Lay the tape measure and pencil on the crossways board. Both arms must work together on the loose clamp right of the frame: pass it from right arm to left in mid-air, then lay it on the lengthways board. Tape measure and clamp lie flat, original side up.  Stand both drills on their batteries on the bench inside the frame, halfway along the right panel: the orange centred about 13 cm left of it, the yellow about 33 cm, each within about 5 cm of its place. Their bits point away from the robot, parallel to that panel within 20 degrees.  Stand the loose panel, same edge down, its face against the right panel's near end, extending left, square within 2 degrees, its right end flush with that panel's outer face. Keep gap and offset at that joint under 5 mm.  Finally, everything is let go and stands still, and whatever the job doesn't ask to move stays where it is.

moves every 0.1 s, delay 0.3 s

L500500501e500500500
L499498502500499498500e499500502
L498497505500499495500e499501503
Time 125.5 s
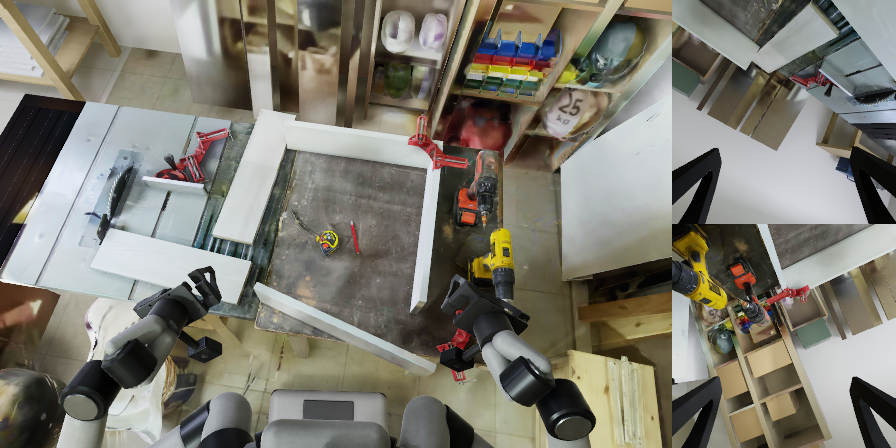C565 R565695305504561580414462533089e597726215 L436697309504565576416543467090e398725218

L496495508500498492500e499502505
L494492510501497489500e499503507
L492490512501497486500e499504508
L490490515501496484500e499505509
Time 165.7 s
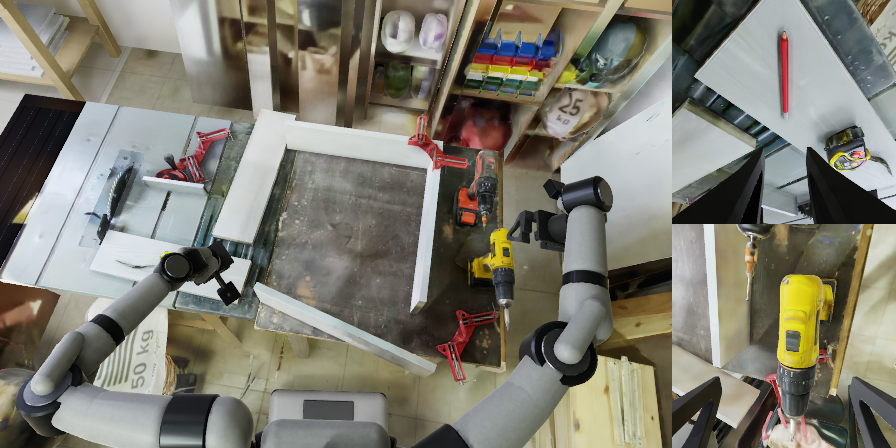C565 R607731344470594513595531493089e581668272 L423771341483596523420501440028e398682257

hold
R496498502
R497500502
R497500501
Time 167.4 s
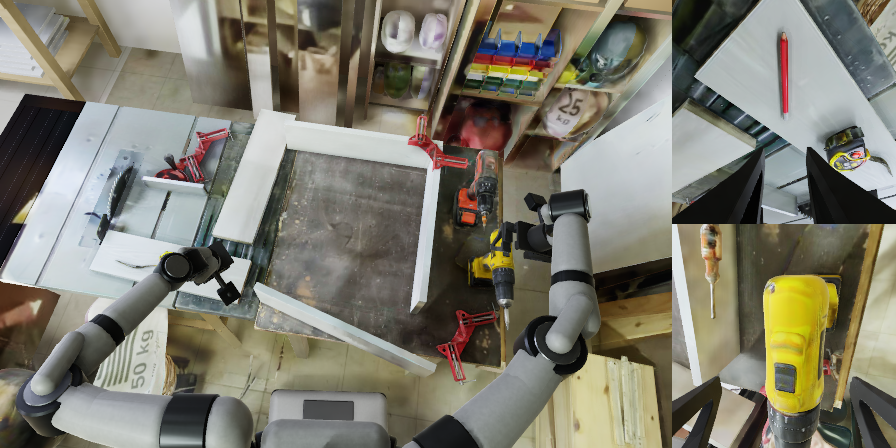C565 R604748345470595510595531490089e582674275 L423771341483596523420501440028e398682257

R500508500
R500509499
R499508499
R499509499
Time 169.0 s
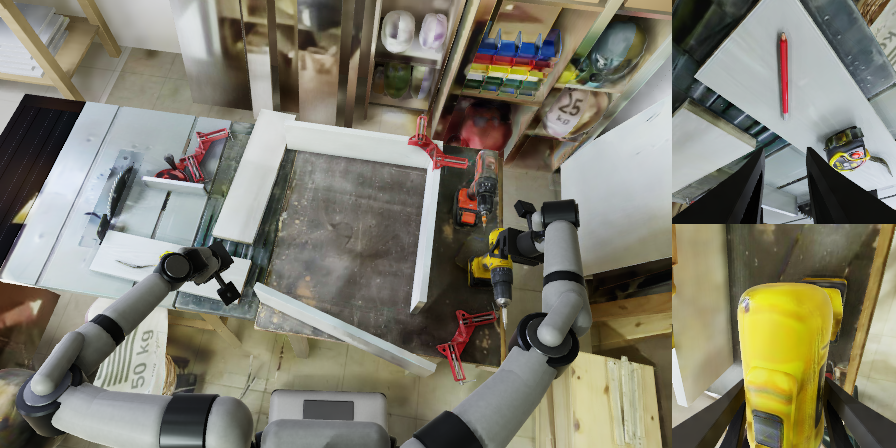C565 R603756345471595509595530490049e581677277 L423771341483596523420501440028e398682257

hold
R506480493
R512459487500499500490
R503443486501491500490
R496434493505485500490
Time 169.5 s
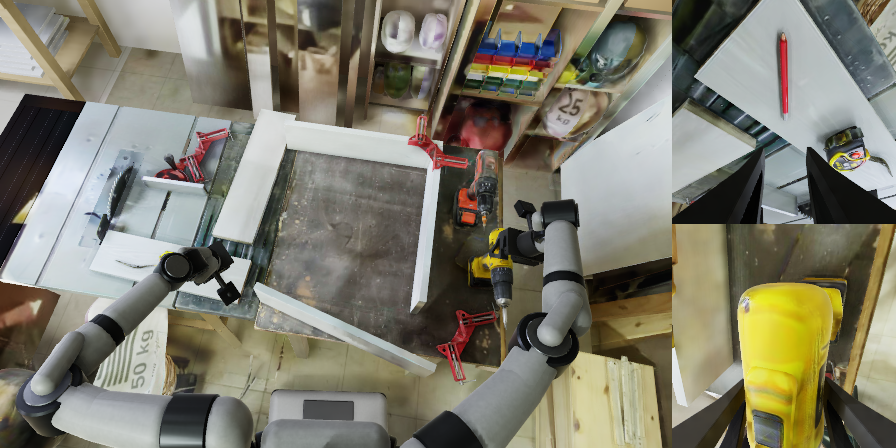C565 R603756345471595508595530490049e582675275 L423771341483596523420501440028e398682257

R485434495506481501490
R478439494505480502490
R476443494505480501490
R477445495505481500490
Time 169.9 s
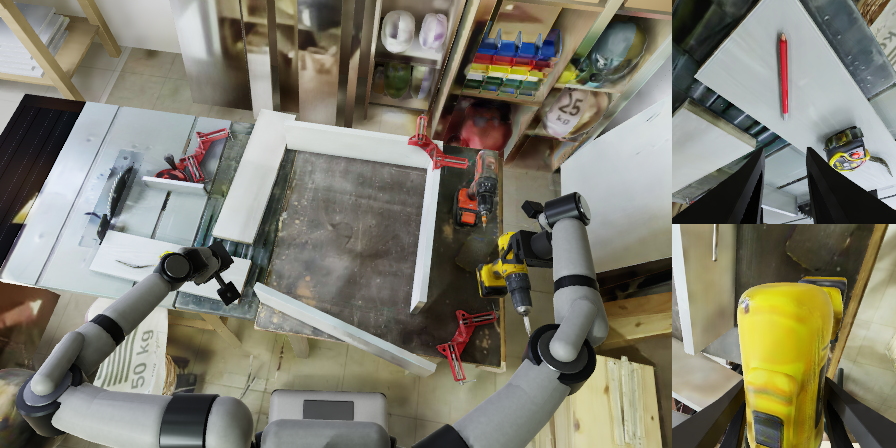C565 R600737336469595498595531509049e582666267 L423771341483596523420501440028e398682257

R472455499506483500490
R467464502506485500490
R466472504505486501490
R465475504505487501490
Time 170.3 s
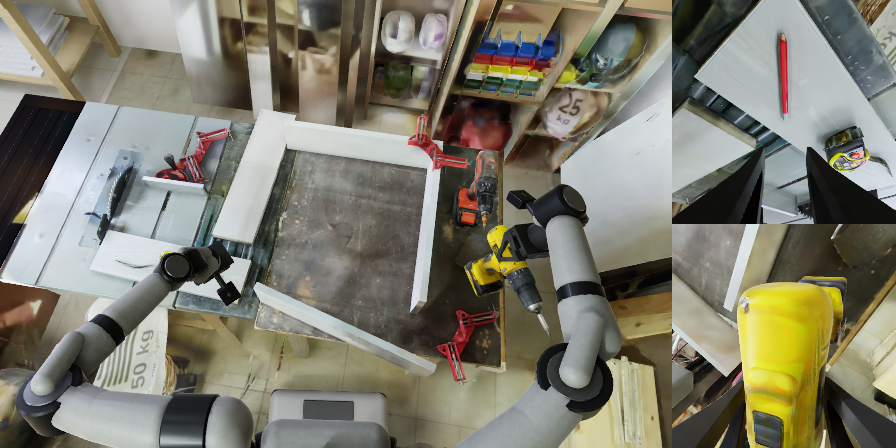C565 R592723333470595494590531530049e580658261 L423771341483596523420501440028e398682257

R463476506506487501490
R461475506506486501490e487486494
R472479506505490501490e488488496
R472480507505490500490
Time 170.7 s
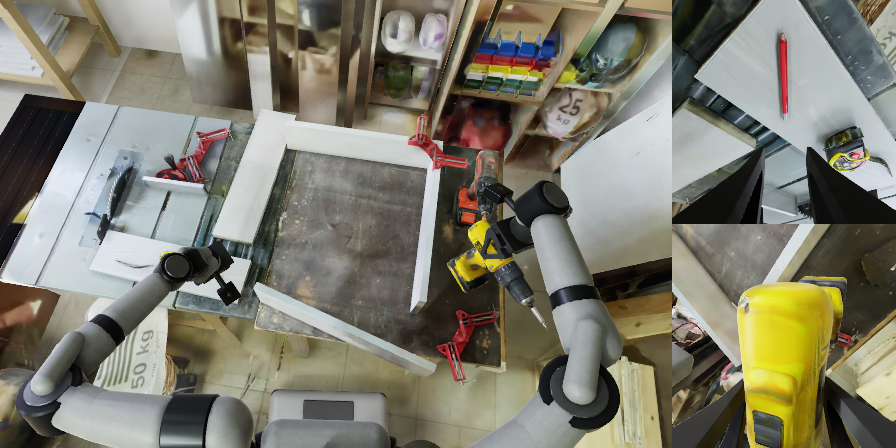C565 R581718333471595491584530546049e578654258 L423771341483596523420501440028e398682257

R467482507505488500490
R463482507505486501490
R458485509505484501490
R456488509505484501490
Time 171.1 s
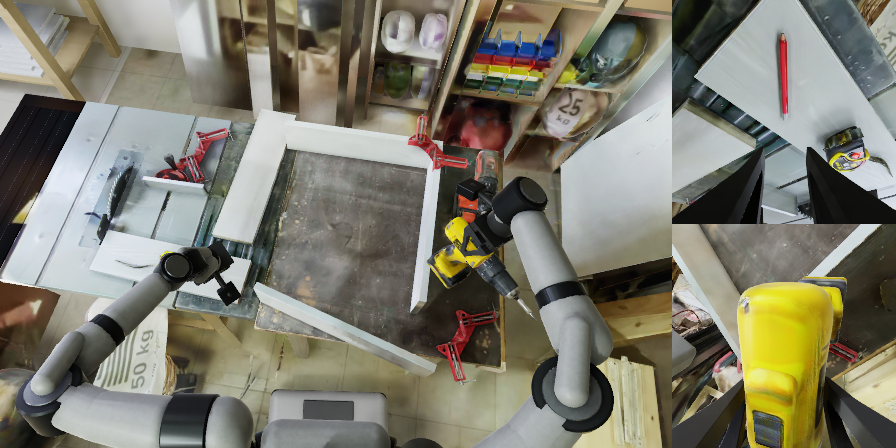C565 R570715333471595489577530557049e575651258 L423771341483596523420501440028e398682257

R462491508504486501490
R464497509503486501490
R464502510503485500490
R466505509503486500490
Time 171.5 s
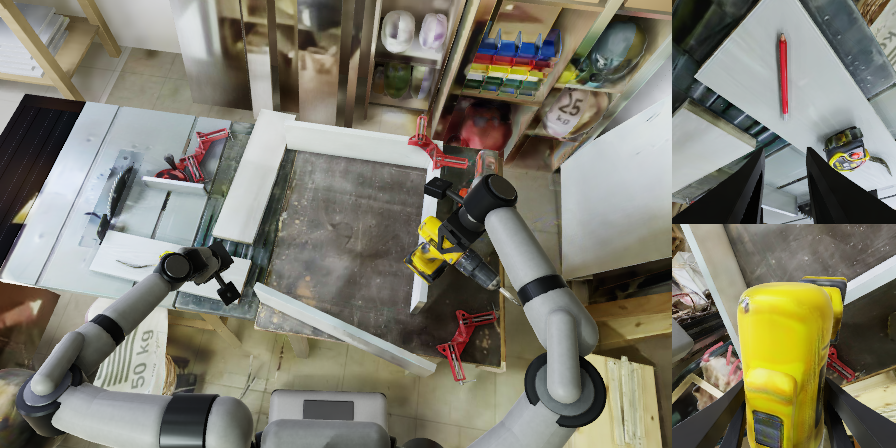C565 R554715336473595484562529573049e572651261 L423771341483596523420501440028e398682257

R467508510502486500490
R468511511502486500490
R469514512502486499490
R470515511502486499490
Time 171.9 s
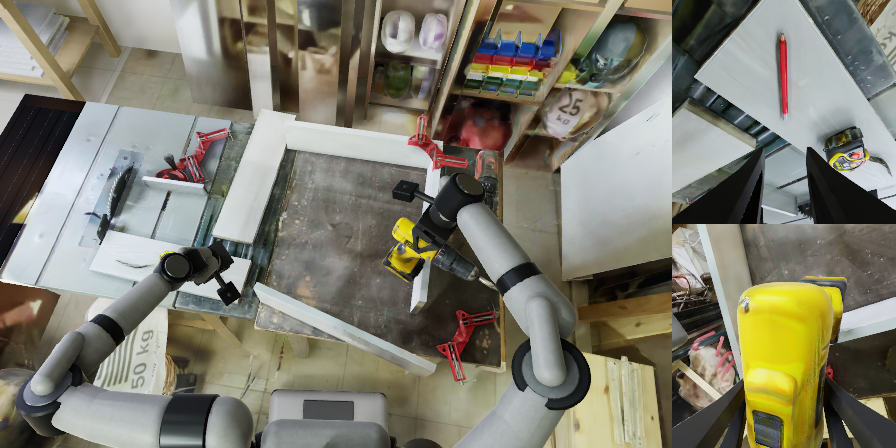C565 R544720337475595480550530581049e569652266 L423771341483596523420501440028e398682257

R470514512502486499490
R470514514502486499490
R480505512503492500490
R480506511502492500490
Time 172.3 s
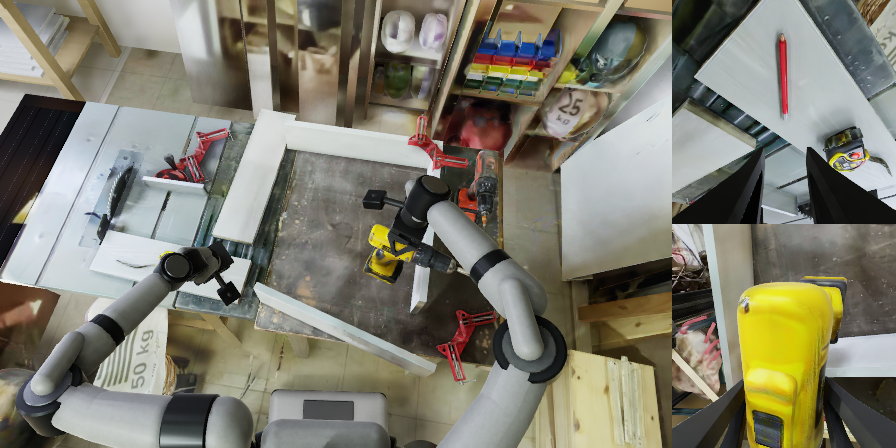C565 R533730340482595474534531589049e565656273 L423771341483596523420501440028e398682257

R476509512502489500490
R472515514502487499490
R475507507501491501490
R477506508501491501490
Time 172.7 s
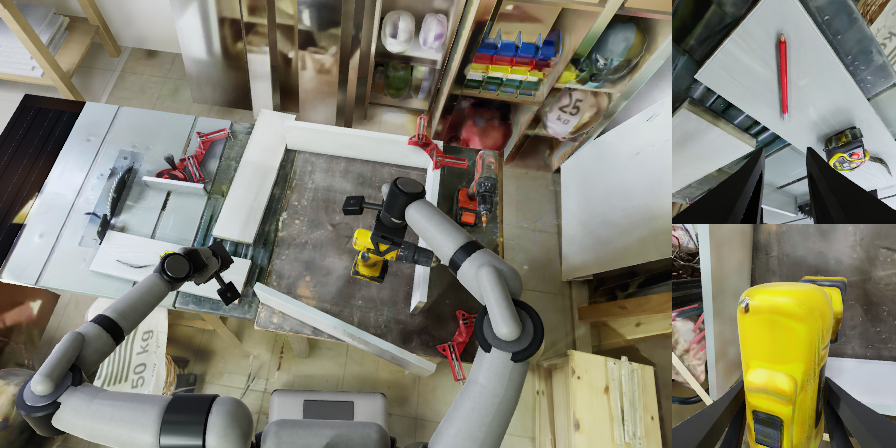C565 R527738344487595473523530593049e561660279 L423771341483596523420501440028e398682257

R479507512502490500490e481505510
R479511513502490499490e479508511
R481507507501492500490
R487505505501495501490
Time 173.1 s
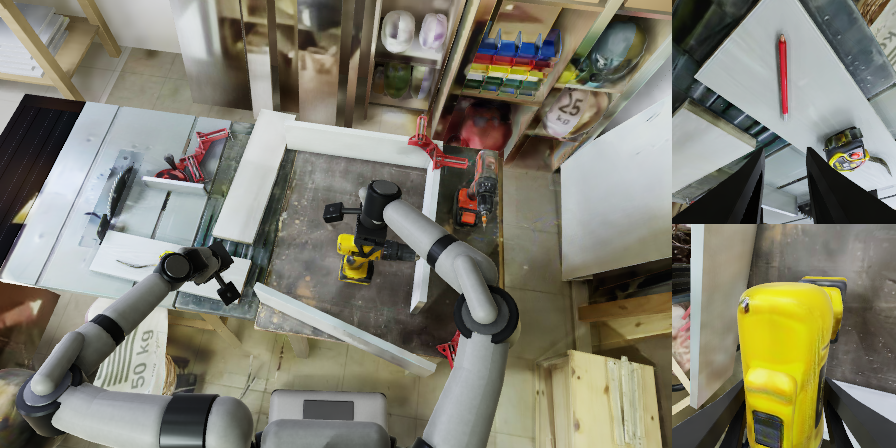C565 R519745346491595470511531594049e555664285 L423771341483596523420501440028e398682257

R493504506
R499503509503500500490
R499501508503500500490
R499499506
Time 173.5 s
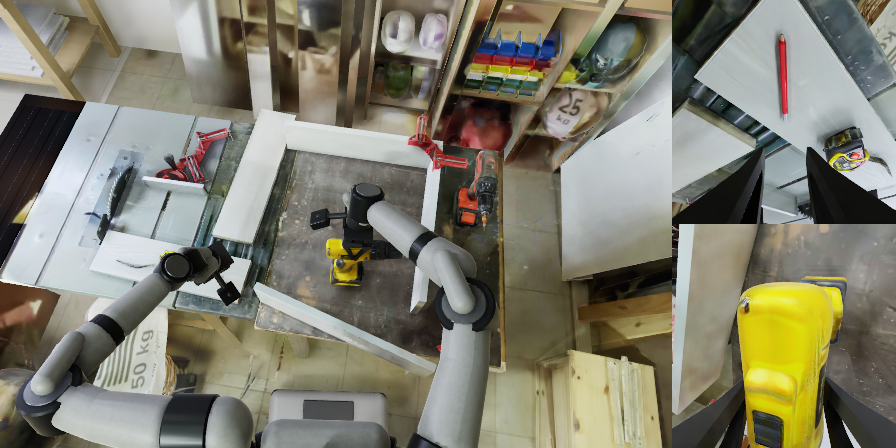C565 R513752345494594467503533594049e551668288 L423771341483596523420501440028e398682257

R498497505
R498496505
R498496506
R499497506
